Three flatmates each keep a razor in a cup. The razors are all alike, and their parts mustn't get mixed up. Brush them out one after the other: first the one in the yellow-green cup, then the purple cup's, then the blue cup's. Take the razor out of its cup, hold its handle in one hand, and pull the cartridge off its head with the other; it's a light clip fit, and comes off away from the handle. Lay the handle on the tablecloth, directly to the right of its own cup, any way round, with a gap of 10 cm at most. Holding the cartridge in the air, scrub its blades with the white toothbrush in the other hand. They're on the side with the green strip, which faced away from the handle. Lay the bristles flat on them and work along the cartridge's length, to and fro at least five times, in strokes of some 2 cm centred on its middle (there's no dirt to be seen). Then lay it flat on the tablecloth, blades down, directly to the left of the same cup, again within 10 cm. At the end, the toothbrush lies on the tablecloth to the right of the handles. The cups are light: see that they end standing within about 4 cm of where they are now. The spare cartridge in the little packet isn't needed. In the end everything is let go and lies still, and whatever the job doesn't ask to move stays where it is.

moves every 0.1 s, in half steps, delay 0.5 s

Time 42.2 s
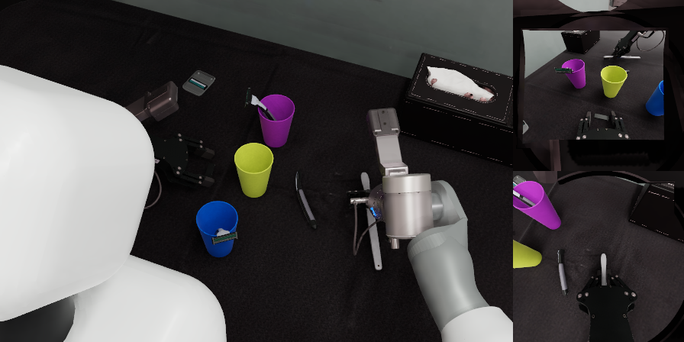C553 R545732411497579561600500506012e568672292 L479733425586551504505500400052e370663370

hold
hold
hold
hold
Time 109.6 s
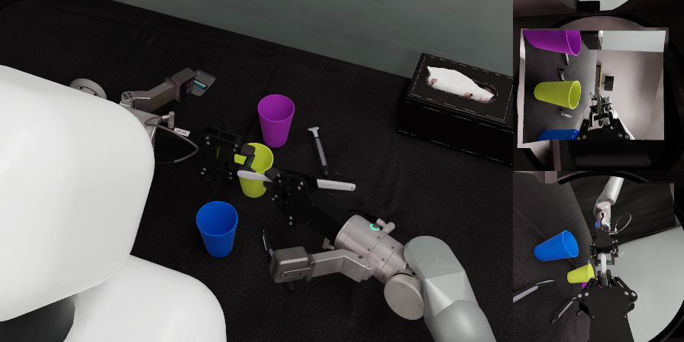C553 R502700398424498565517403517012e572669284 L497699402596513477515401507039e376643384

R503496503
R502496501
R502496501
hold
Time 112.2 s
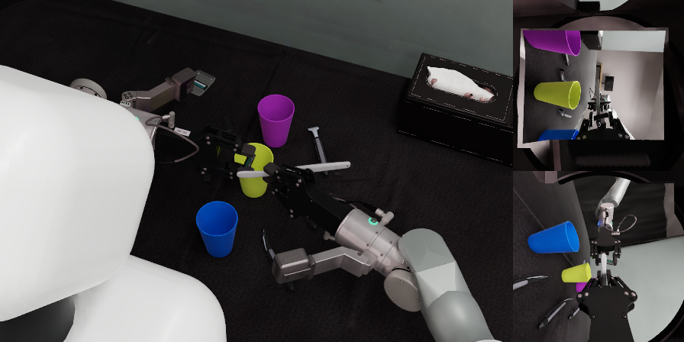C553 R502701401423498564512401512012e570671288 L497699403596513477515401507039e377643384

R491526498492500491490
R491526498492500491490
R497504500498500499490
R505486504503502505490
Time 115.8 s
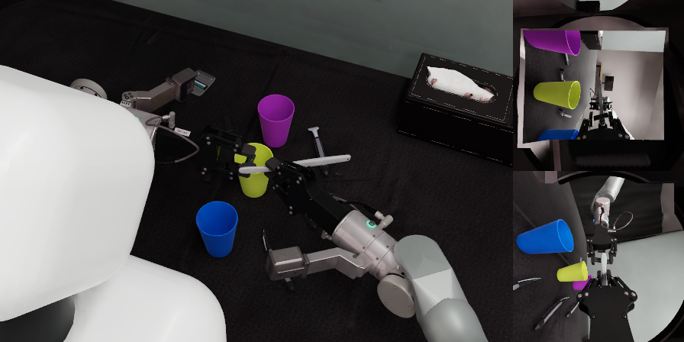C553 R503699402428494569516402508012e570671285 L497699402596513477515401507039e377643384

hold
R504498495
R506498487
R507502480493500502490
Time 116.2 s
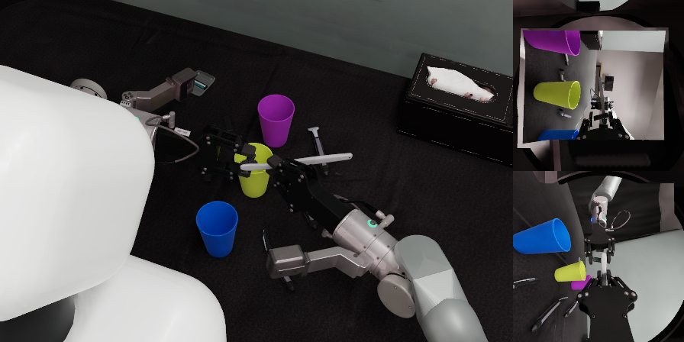C553 R503698402429493570517402508012e570671285 L497699403596513477515401507039e377643384

R510506477487500502490 Le491520489
R515508476476504506490 L496502502508500499490e485524484
R520510477467506508490 L492500503514498499490
R524512484465508507490 L484504500524498500490
R531512492465510507490 L479506497534500500490
R538514501467510508490 L471508497536500501490
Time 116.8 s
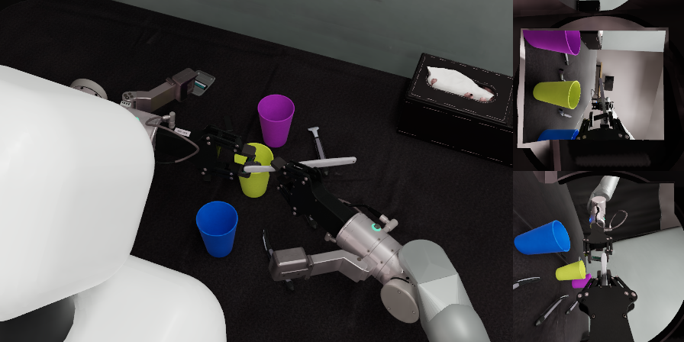C553 R505697400429494571518402510012e571670282 L498699402596513476515401507039e376644384

R546516511467510508490 L467510495536500501490e460504473
R548516520467512508490 L460516492537500503490e457504471
R552516526467516508490 L454520492537500503490
R552514529468516510490 L451526490536502504490
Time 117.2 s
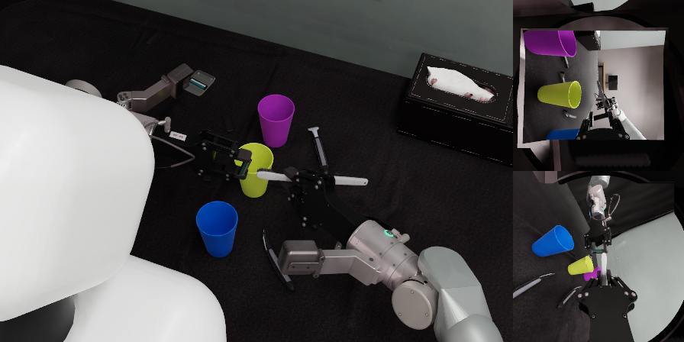C553 R511700397435509575527410535012e575664277 L495701401596517479515402489039e371645381

R551514530468516510490 L448530490536502504490
R551512533469520508490 L451534490533502505490
R549508532471520509490 L452538491534502506490
R548508530472520511490 L458540493534504506490
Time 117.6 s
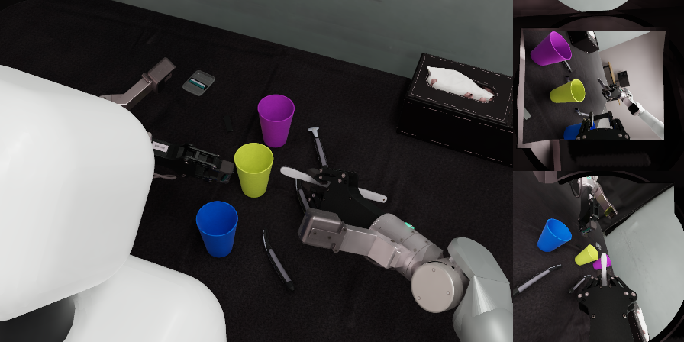C553 R519703400440522577537422551012e577661276 L488704400596523483516408465039e365645377

R551508533471522509490 L463542494534504506490
R549508529472522508490 L469542497536504507490
R550504527474522509490 L473542498536504507490
R544508516475524510490 L479538500536506507490
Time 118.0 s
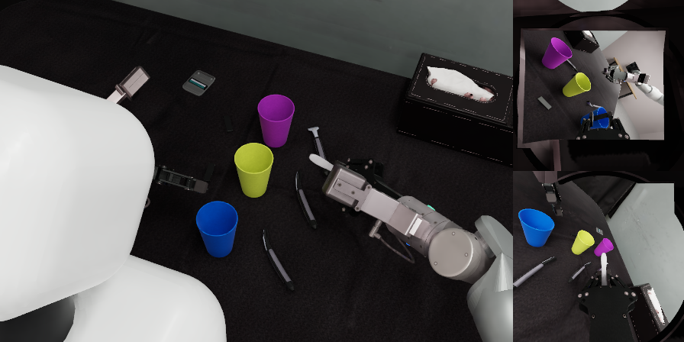C553 R531706407449539577552442563012e578660279 L477711397595530488517423439039e358642372

R536508510477526509490 L482538500535506509490
R524514500475528508490 L487534502535506509490
R515512497477526509490 L490532502535506509490
R508522491478526510490 L493528505533508507490
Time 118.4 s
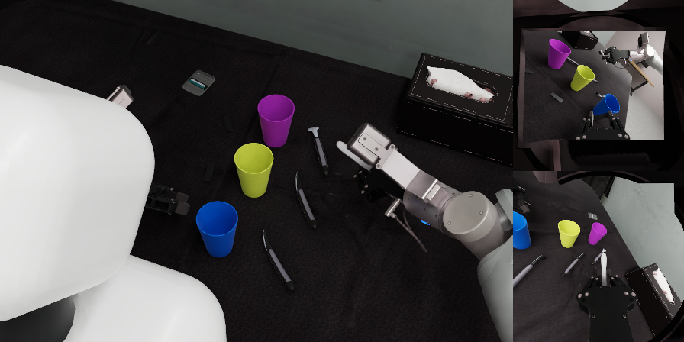C553 R541709412459552575567461564012e578659283 L471719395593537493516443420039e355642369

R509532487479528509490 L497524503533508507490
R500542484478528507490 L496520507535508509490e498510493
R499544486478530507490 L499514504533508510490e497508492
R492540491481530507490 L499510510526504506490
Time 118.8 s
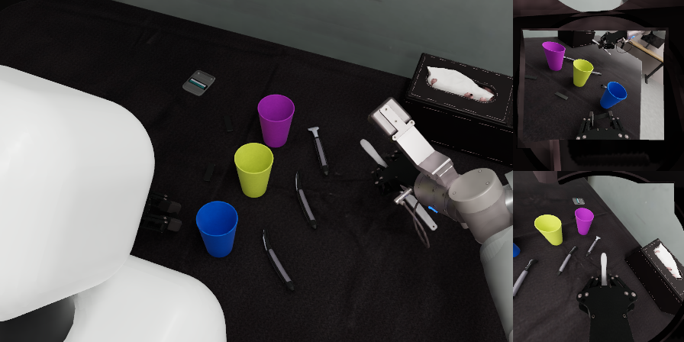C553 R548712412470564571581478554012e577659285 L468727395590544498514467407039e354643368

R494538492482532508490 L501510508520504504490
R491534495484532507490 L501506508510502503515
R494530498485530505490 L499502507503498500515
R493518499490518505490 L499498510503498500512
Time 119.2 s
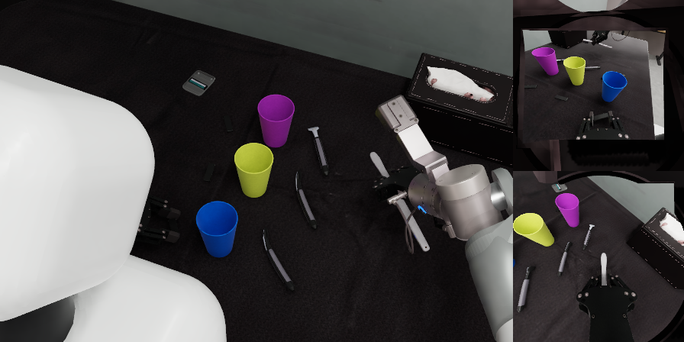C553 R550719410481572566592489539012e576662287 L467731394587549501508488401039e355644368

R498518499495512503490 L499500510
R501520498496512502490 L499500510
R497518497496508502490 L499498510
R497516497e506492505 L498500509
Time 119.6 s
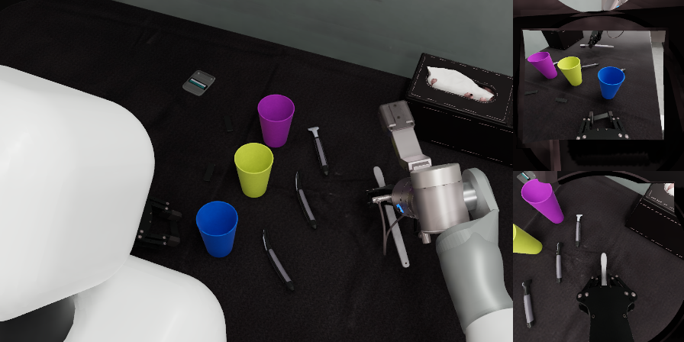C553 R550726409493580559599497516012e571669290 L467733394586551503504498400045e355644368

R500516500e513484503 L498500506
R506512500 L499500504
R503512500
R503514500
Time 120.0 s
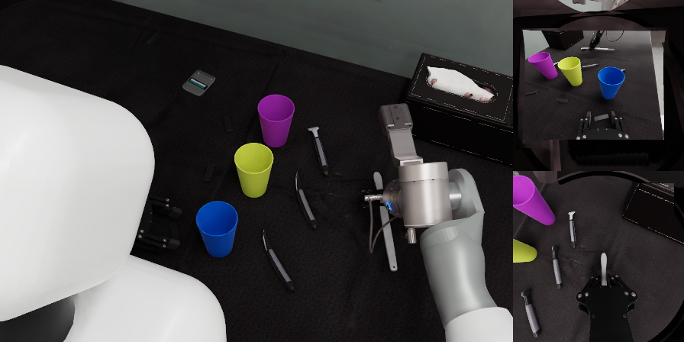C553 R550729408497583556600499507012e567674292 L467733394586551503505499400052e355644368

R501512498
R501508498500500500515e507490501
R501506498500500500515e509490502
R506504500498500499512
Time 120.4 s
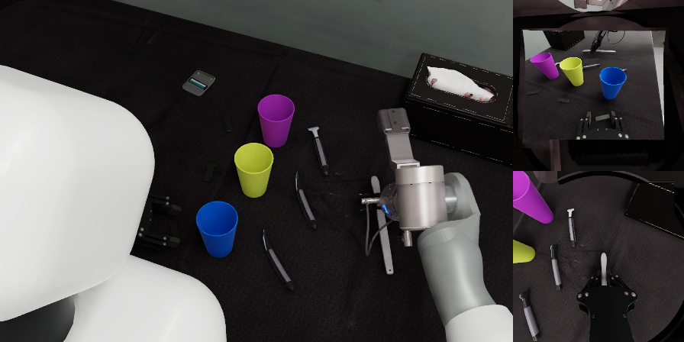C553 R550732408497583556600500506012e568673292 L467733395586551504505500400052e355645368

hold
hold
hold
hold
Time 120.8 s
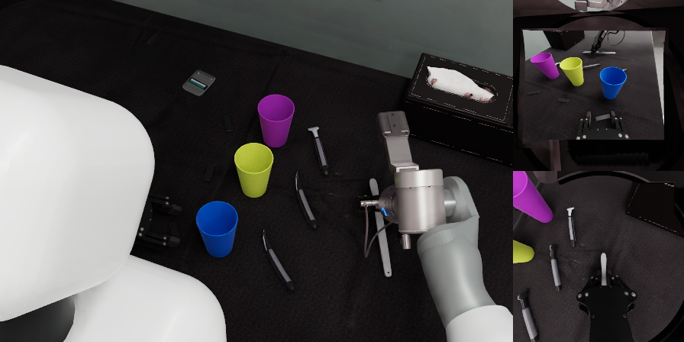C553 R549733408497583556600500506019e568672292 L467733395586551504505500400052e355645368

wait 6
R501490498 L497488500
R503480497 L494474500
R510460495 L487446500
R515444492 L482426500
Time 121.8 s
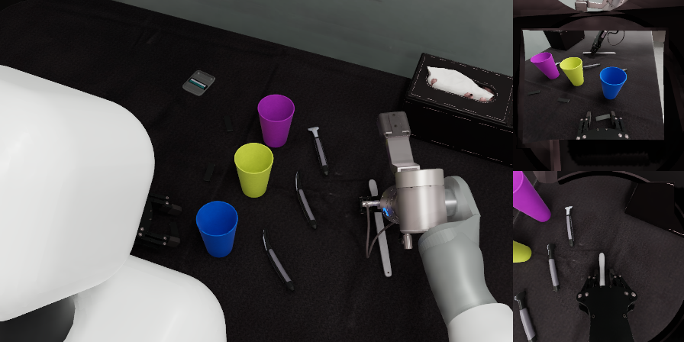C553 R550734408497583556600500506026e569671292 L467733395586551504505500400052e354644367

R520432488e527464487 L479420503
R520428488e530458486 L482422503
R522436490 L486434501
R516444490 L489444501
R512454492 L493460499
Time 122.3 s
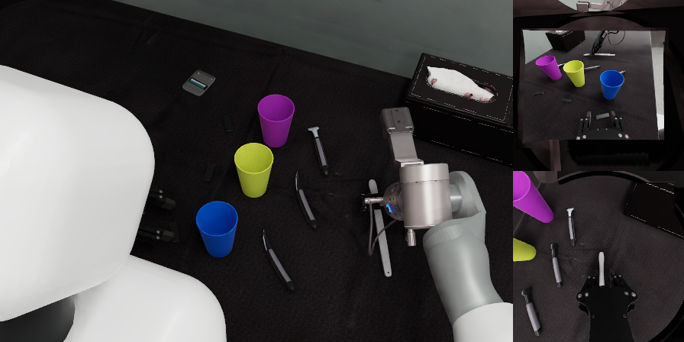C553 R551729407497584555600500506026e570670291 L464726395585552504505499400052e351640365

R511460493e521464494 L496470499
R507472495e521460494 L500484497
R513478498 L501492498
R504488498 L503496497
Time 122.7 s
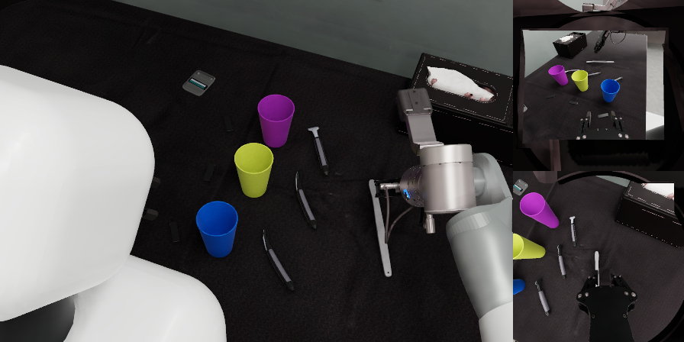C553 R554716404497583555600500506026e574663289 L460713396585552505506499400052e345633359

R501494498 L503496497
Re506488500 L503496497
Re506488500 L503496497
L503498497
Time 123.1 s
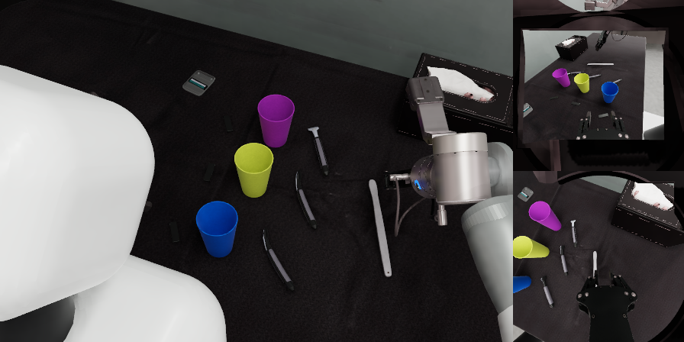C553 R556709403497583556600500505026e577658288 L459709396586552505506500400052e343631356

hold
hold
hold
hold
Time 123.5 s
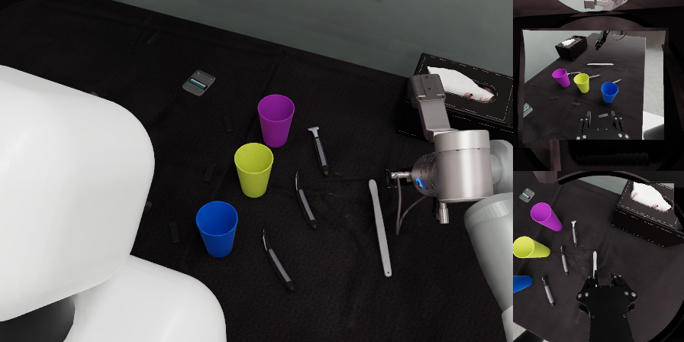C553 R556709403497583555600500506026e578657288 L459708396586551505506500400052e343631356

hold
hold
hold
hold
hold
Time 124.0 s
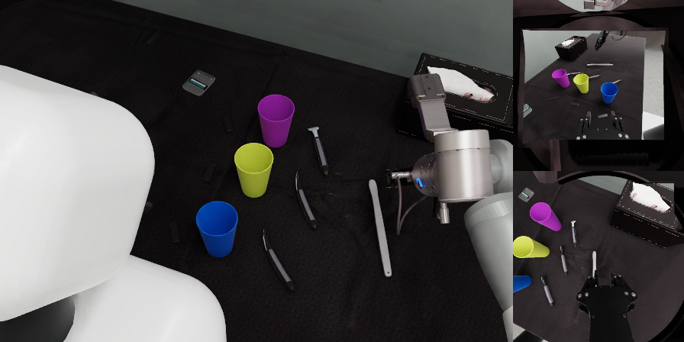C553 R556709403497583555600500506026e578656288 L459708395586551504505500400052e343631356

hold
hold
hold
hold
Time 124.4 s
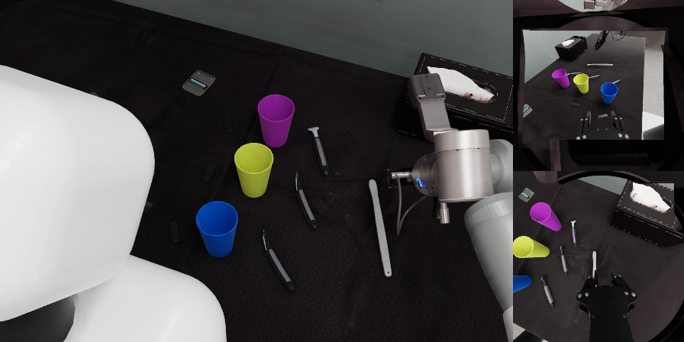C553 R556708403497583556600500506026e578656288 L459708395586551504505500400052e343631356

hold
hold
hold
hold
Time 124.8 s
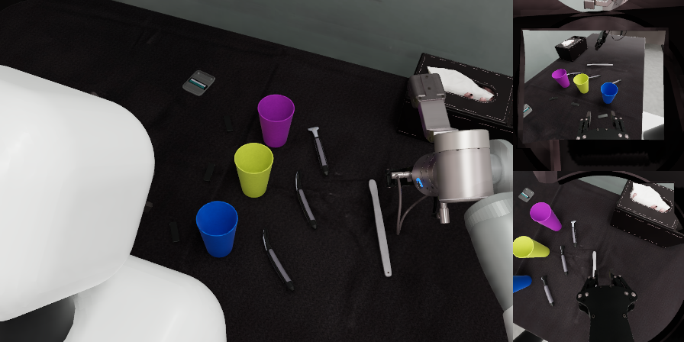C553 R556708403497583556600500506026e578656288 L459708395586551504505500400052e343631356

done
